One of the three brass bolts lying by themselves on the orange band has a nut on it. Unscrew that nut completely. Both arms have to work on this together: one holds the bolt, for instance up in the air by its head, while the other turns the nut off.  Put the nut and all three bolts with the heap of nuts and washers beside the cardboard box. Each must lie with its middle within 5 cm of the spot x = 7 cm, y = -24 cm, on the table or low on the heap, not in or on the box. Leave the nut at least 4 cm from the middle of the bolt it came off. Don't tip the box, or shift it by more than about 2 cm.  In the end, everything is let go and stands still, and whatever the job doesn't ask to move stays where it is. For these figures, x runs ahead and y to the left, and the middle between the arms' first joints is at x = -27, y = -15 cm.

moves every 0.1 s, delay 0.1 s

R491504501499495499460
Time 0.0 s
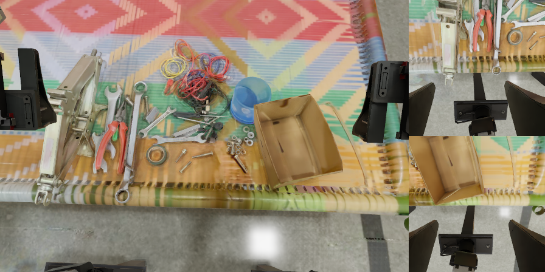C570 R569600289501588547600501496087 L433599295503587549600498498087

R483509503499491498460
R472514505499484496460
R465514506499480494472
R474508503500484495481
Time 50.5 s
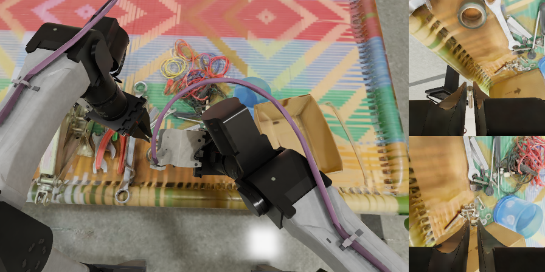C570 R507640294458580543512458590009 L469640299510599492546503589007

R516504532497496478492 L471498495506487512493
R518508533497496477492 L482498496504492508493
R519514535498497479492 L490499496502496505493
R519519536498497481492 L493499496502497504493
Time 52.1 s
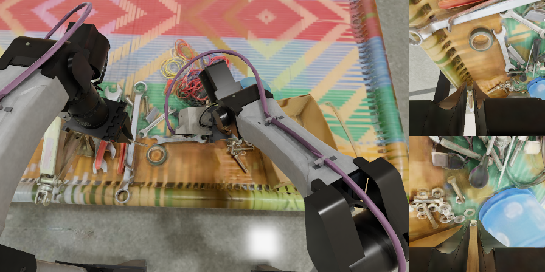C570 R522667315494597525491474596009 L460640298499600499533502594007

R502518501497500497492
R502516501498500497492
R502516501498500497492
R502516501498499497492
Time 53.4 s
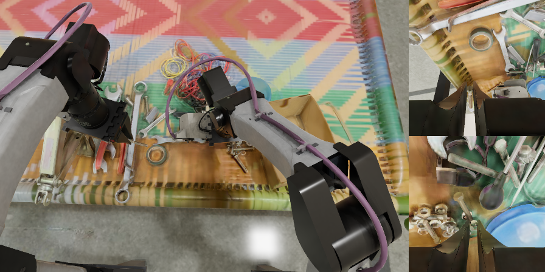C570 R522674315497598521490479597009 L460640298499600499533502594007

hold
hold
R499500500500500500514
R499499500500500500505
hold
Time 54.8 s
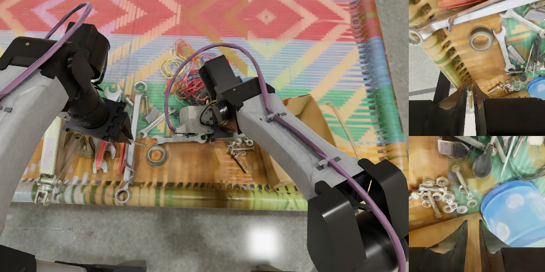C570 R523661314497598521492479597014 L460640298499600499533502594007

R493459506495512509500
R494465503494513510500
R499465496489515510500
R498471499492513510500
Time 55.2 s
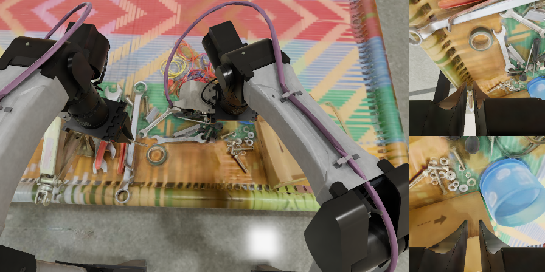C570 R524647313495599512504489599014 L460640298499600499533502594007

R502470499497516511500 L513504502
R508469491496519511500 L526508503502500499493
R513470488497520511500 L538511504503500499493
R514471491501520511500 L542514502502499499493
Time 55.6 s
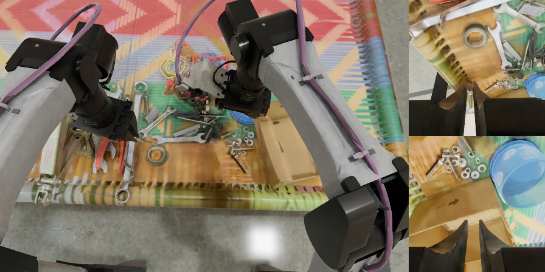C570 R527640312490599505520497598014 L465640299500600502534498594007

R514471488503518510500 L542515502502498499493
R508473488503513509500 L527514501500497500493
R510477485503512508517 L527516501499496501493
R513482482502514508517 L531519503499497501493
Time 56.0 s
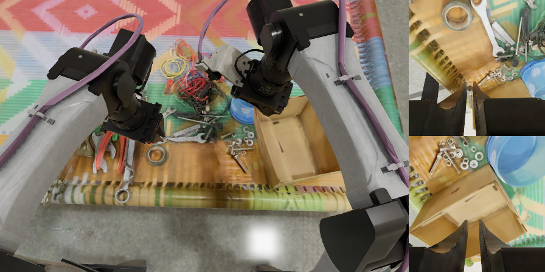C570 R533634311484598509536497593017 L478642300502600508535492593007

R518483480502516508509 L539523503500498501493
R512483486503512507500 L526520502499497502493
R511482487504512507500 L525519502499497503493
R512483486504513507500 L528520504500497503493
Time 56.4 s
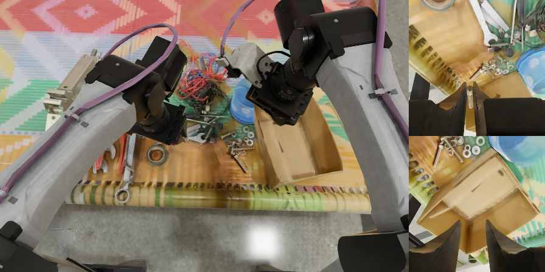C570 R539631307482598512548498588030 L489645301504599511535488593007

R517482484504516507500 L537523506502498503493
R511484488504512506500 L526517506501497503493
R510484488504512507500 L526514508503497503493
R512485486504513508500 L531512512505497502493
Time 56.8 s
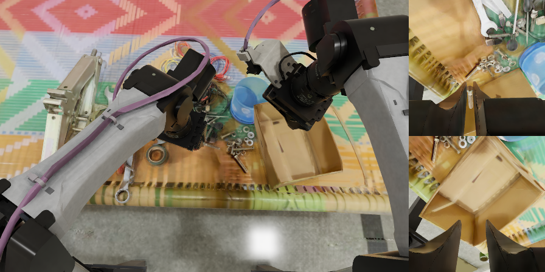C570 R545628304481597517559497581030 L499650300504599511535488593007

R517483484504515508500 L541514513506498502493
R510484488504511506500 L529512510504498502493
R511483487504512507500 L526518511503497503493
R514485485504514508500 L526521512502497504493
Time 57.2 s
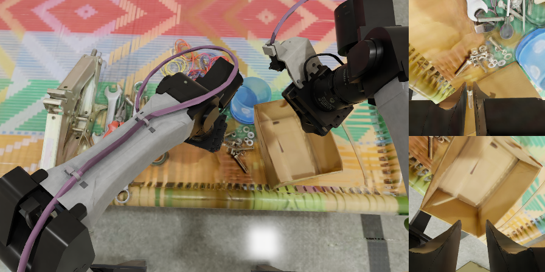C570 R551625301480595522569498572030 L509654301505599515534484593007

R517484484504515508500 L528524511502498504493
R507486488504510506500 L519527507500498505493
R498490492503505505500 L509526507500498505493
R494494494501502504500 L505524508500498505493
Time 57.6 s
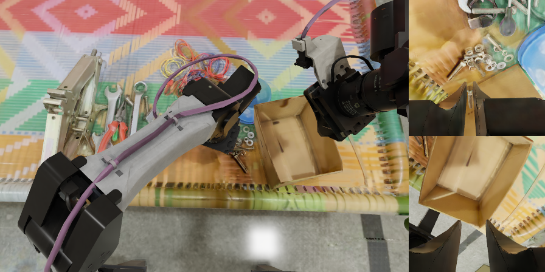C570 R557623298480594527578498563030 L516660302502599514534486593007

R495495495501502504500 L504519507500499504493
R495494495502502504500 L503518505499500505493
R495494495502501503500 L503516505500500504493
R496495496502501503500 L503516505500500504493
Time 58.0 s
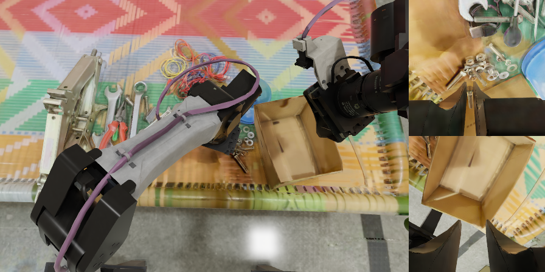C570 R556622298479594527578500562030 L516665303500599512533488594007

R498496498 L503516505500500504493
R499498499 L502517504499500505493
L502517504499500505493
L503515505500500504493
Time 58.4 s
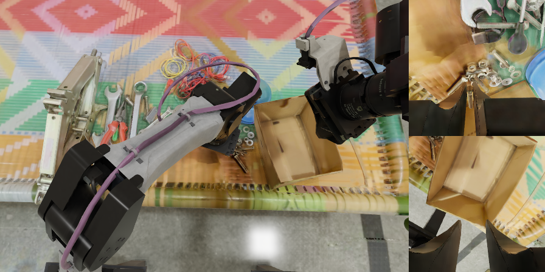C570 R555621297477593529579501561030 L516668302498599511533491594007

L503511505501500503493
L503509505501500503493
L503508505501500503493
L503508505501500503493
L503508505501500503493
L503508505501500503493
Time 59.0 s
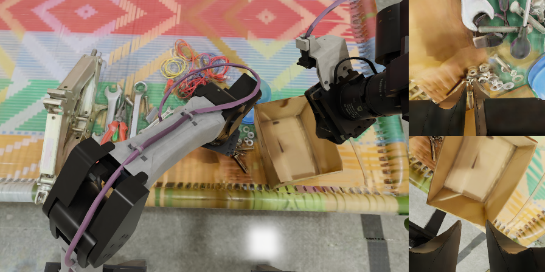C570 R555621297476593529579501561030 L516670303497599510533492594007

L501507503
L500503502
hold
hold
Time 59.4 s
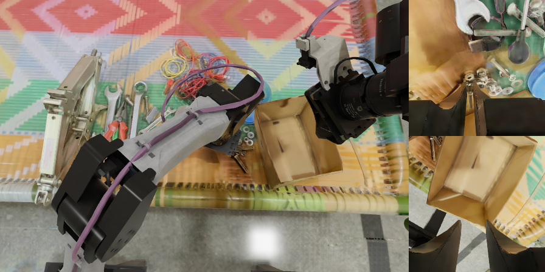C570 R555621297476593529579501561030 L516671304495599511533492594007

hold
hold
hold
L500501499500501500514
L500500499500500500505
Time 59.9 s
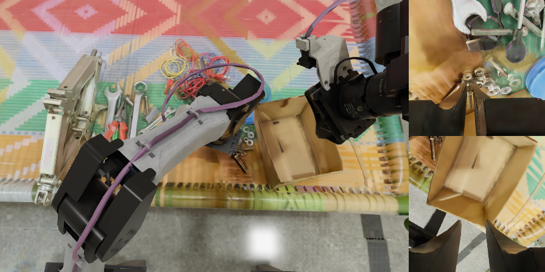C570 R555621297476593529579501561030 L516671304495599511533491594008

hold
hold
L501490501501500498500
L502480502503500497500
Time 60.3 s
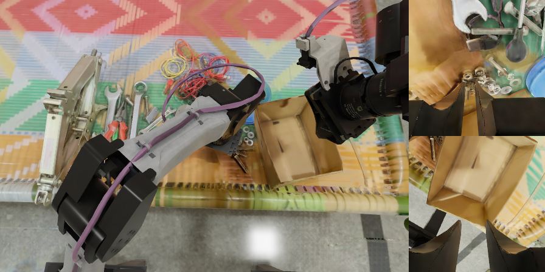C570 R555621297476593529579501561030 L517671304495599511533491594012

L503464503506500494500
L504449504509500492500
L493442501508500496518
L482445497505500502518
L468446495503499510510
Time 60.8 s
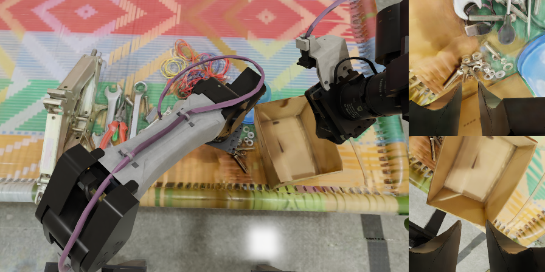C570 R555621297476593529579501561030 L515661303496599514533488594024

L458445494502498515500
L470455501505499509500
L486468508508500502500
L493481507506500499500
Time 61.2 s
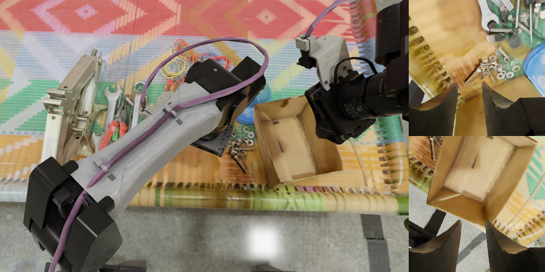C570 R555621297476593529579501561030 L506650299482598512534495594029

L493487504503500499500
L494487503503500499500
L494487503503500499500
L495488502
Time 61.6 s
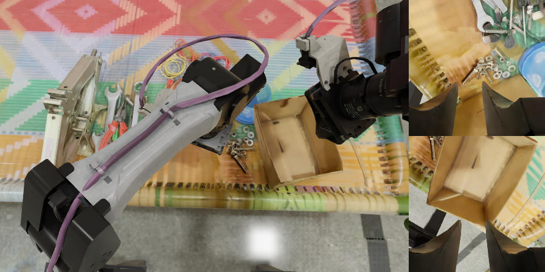C570 R555621297476593529579501561030 L506649300481597514534493594029

L496490502
L498495501
hold
hold
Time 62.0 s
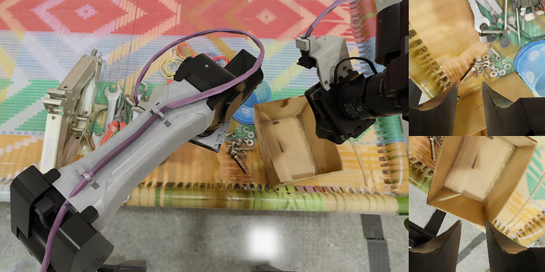C570 R555621297476593529579501561030 L505646301482597516534491594029

hold
hold
hold
hold
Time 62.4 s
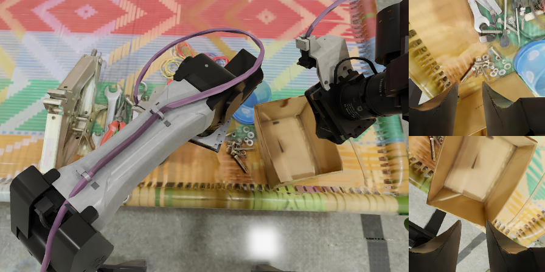C570 R555621297476593529579501561030 L505645301482597516534491593029

hold
hold
hold
hold
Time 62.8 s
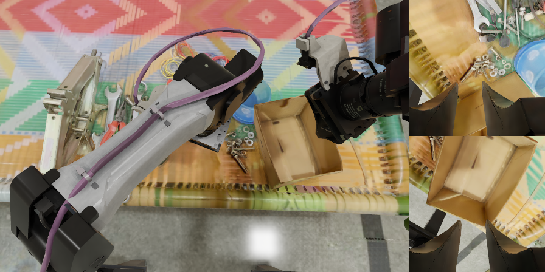C570 R555621297476593529579501561030 L505645301482597516534491593029

hold
hold
hold
hold
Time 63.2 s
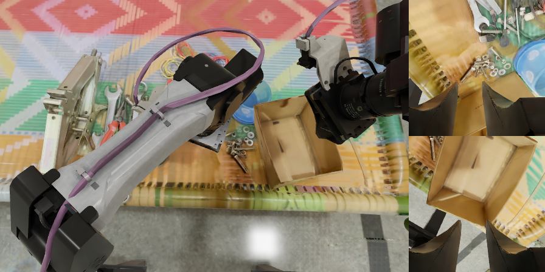C570 R555621297477593529579501561030 L505645301482597516534491593029

done
